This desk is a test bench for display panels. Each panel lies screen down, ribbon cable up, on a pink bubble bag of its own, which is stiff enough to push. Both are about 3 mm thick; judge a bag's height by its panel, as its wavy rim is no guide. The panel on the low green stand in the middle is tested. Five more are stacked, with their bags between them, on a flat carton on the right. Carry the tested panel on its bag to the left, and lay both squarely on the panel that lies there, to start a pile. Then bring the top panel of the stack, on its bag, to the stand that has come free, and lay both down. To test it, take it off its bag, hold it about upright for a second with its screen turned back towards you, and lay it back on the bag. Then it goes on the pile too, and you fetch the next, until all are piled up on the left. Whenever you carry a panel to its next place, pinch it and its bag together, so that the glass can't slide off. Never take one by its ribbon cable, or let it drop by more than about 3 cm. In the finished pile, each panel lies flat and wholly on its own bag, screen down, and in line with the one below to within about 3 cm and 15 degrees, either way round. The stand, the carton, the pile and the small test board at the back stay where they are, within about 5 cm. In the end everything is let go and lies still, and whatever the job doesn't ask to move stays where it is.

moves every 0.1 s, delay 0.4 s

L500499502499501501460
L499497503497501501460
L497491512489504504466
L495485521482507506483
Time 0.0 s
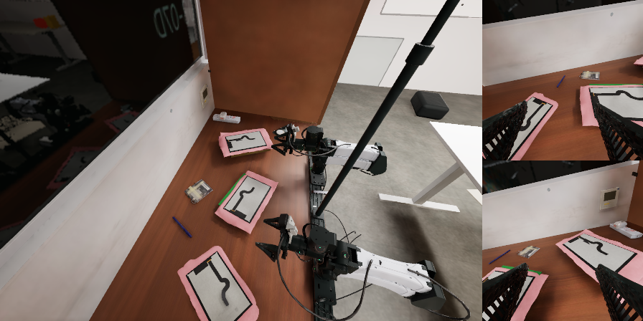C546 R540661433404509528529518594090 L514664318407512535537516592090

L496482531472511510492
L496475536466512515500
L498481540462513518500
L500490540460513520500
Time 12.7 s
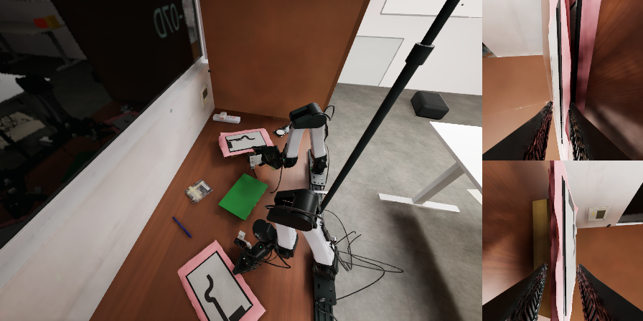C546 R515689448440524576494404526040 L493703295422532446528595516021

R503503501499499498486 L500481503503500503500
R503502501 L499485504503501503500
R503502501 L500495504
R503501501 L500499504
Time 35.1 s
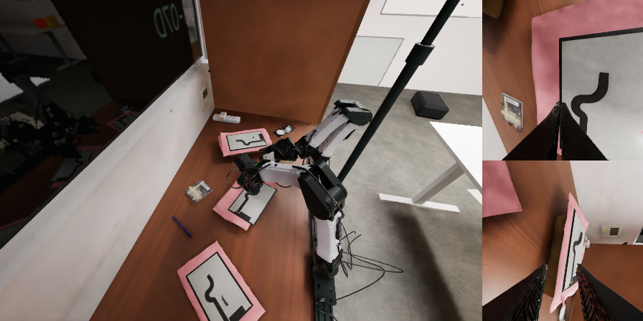C546 R526683435428545553475412542039 L505690384484591539577536447000

R502496516505506498500 L525501465512489528534
R500493507503503500500 L521508466511489527519
R498492505503503502500 L519513466509488525500
R498492504502502502500 L510510472505488518500
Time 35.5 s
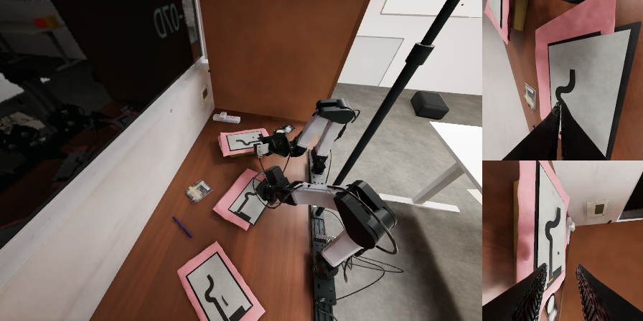C546 R524680457439529574492405531039 L519687374456572553560568458007

R498493504502502502500 L502511476501489512500
R499492503502502502500 L494500486502490508500
R498492503501502502500 L492495493502493505500
R499493503 L492491498502494504500
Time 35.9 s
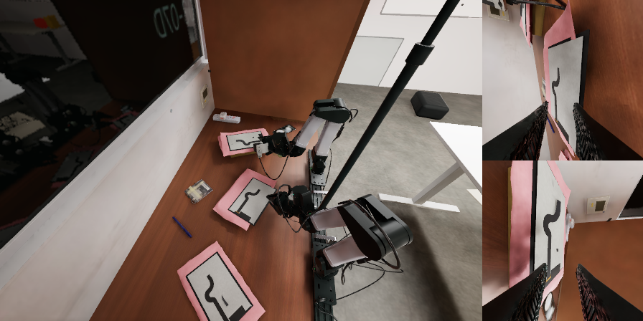C546 R525681459441529575491405529039 L531692366438548562539587472033

R498493502 L493489501503496504500
R497493502 L494490502503496503500
R498494501 L495490503503497503500
R499496500 L495491503503497502500
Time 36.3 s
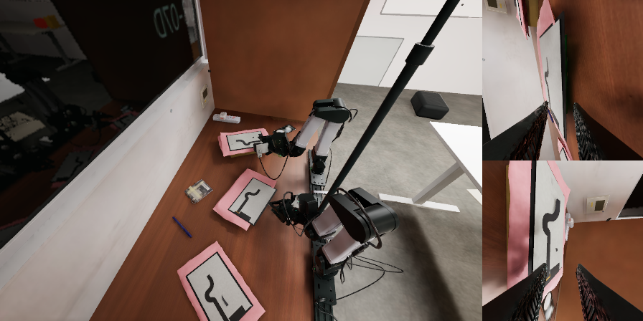C546 R525681460442528576491405528039 L532695360432545558535589472033

R499497500 L496492504503498502500
L497493505503499501500
L498494505
L499496504
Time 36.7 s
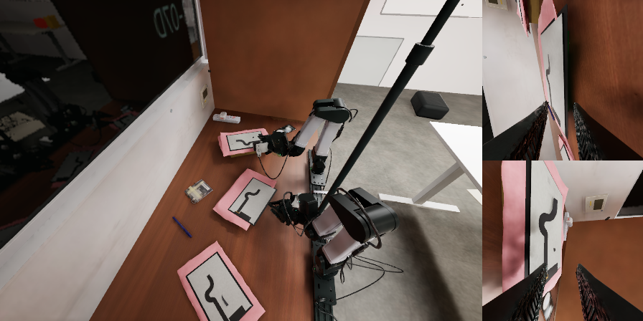C546 R524680460442527577492404528039 L531695360430544556534590473033

L500496504
L500498502
L500498502
hold
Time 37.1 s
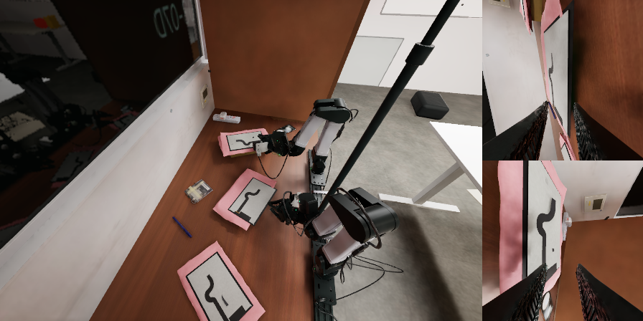C546 R524679460442527577492404528039 L530694360429542556534591475033

hold
hold
hold
hold
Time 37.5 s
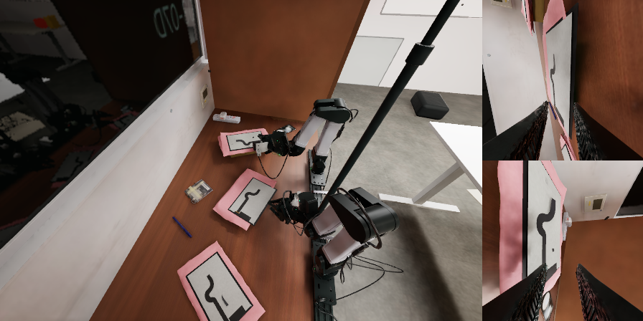C546 R524679460442527577493404528039 L530693361429541556533591476033

L500504500
L500508501
L500517501
L500528499
L498526498496500499500
L497521498495500499500
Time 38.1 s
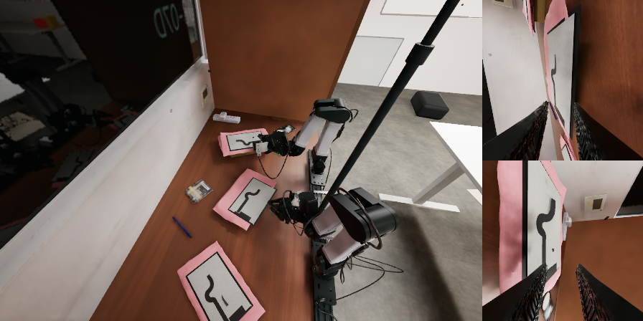C546 R524679460442527577493404528039 L530692361428540557533592477033

L493510502
L490506506
L490506503
L494507501497501500500
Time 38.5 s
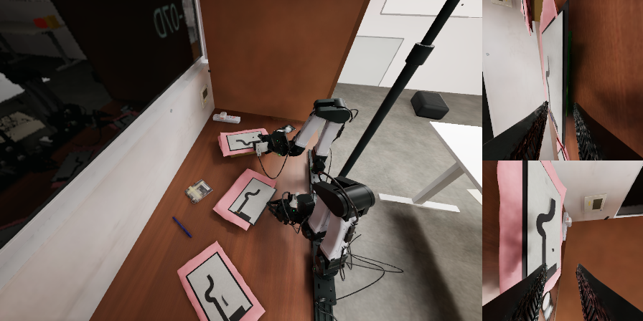C546 R524679460442527577493404528039 L530698362428540557533592478033

L498507499497502499500
L499506498497502500500
L499506497497501500500
L499506497497501500500
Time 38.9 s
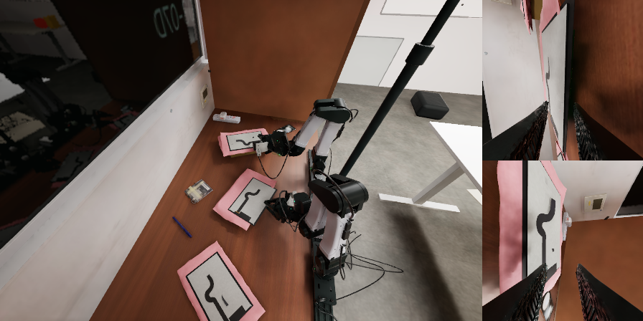C546 R524679460442527577493404528039 L527698365427539557533592479033

L499506497497501500466
L499505497497501500466
L500500498498501500490
L500498498499500500493
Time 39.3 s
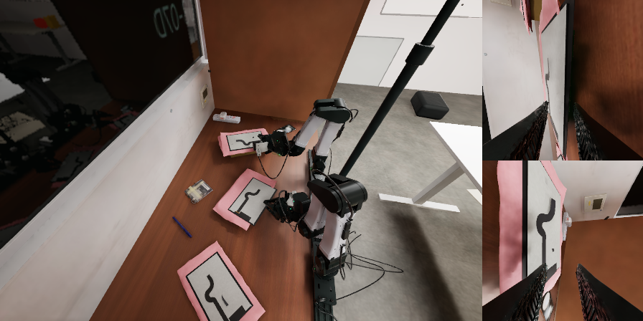C546 R524679460442527577493404528039 L527698365428540557534592478033

L500488499499500500493
L499479500499500500493
L496469502
L493463504
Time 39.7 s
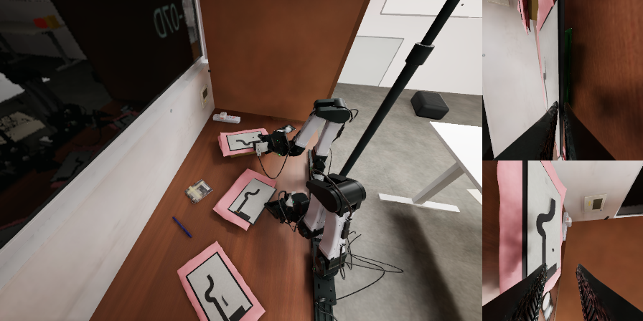C546 R524679460442527577493404528039 L526699365428541557534591477007

L492457507503500501493
L492455508503500501494
L493450508500500496495
L493447508497500491495
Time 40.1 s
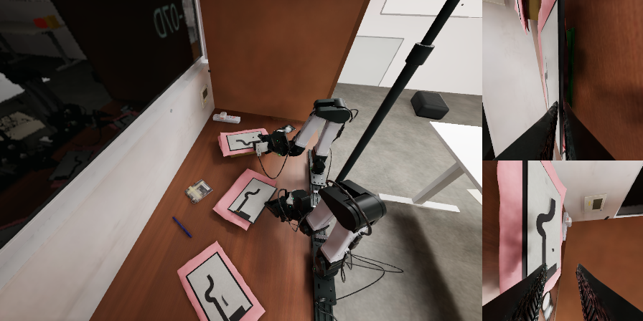C546 R524679460442527577493404528039 L526696364429544555535590473007

L492447510496500487496
L491450513497500484496
L490457515496499482497
L490462516495499480497
